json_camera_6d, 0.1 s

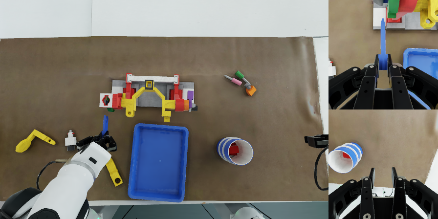R 458 90 542, 0 12 99, 100 -9 1, 36. L -219 92 651, 2 -37 93, 100 3 -1, 15. Camera 858, 0 -12 -99
{"right": {"position": [0.458, 0.090, 0.542], "rotation": [-0.095, -0.988, 0.123, 0.995, -0.095, 0.010], "gripper": 0.036}, "left": {"position": [-0.219, 0.092, 0.651], "rotation": [0.023, -0.927, -0.375, 1.000, 0.027, -0.006], "gripper": 0.015}}

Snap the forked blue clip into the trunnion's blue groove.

{"right": {"position": [0.459, 0.090, 0.542], "rotation": [-0.095, -0.988, 0.123, 0.995, -0.095, 0.010], "gripper": 0.036}, "left": {"position": [-0.216, 0.088, 0.651], "rotation": [0.023, -0.920, -0.392, 0.999, 0.031, -0.013], "gripper": 0.000}}
